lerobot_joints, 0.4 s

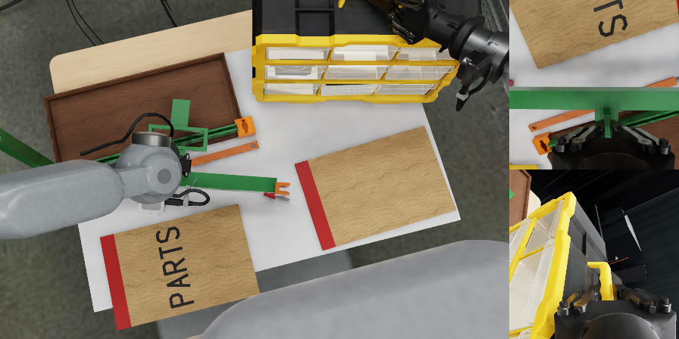R joints 57 20 -142 95 7 24 34, 546 -308 335, 77 57 -29, 42 -11 90, 21. L joints -13 -56 92 -101 57 -15 49, 402 93 102, 23 -6 -97, 32 95 1, 10. Camera 120 1 1197, 20 -5 -98, -25 -97 0
{"right_j1.pos": 56.5, "right_j2.pos": 19.8, "right_j3.pos": -142.0, "right_j4.pos": 95.1, "right_j5.pos": 7.1, "right_j6.pos": 24.1, "right_j7.pos": 34.2, "right_grip.pos": 23, "left_j1.pos": -12.9, "left_j2.pos": -56.2, "left_j3.pos": 91.6, "left_j4.pos": -101.1, "left_j5.pos": 57.0, "left_j6.pos": -14.8, "left_j7.pos": 48.5, "left_grip.pos": 11}

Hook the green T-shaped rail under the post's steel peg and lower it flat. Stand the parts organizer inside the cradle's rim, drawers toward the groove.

{"right_j1.pos": 56.5, "right_j2.pos": 19.8, "right_j3.pos": -142.0, "right_j4.pos": 95.1, "right_j5.pos": 7.1, "right_j6.pos": 24.1, "right_j7.pos": 34.2, "right_grip.pos": 0, "left_j1.pos": -10.9, "left_j2.pos": -52.2, "left_j3.pos": 93.4, "left_j4.pos": -108.9, "left_j5.pos": 58.8, "left_j6.pos": -9.0, "left_j7.pos": 52.1, "left_grip.pos": 0}
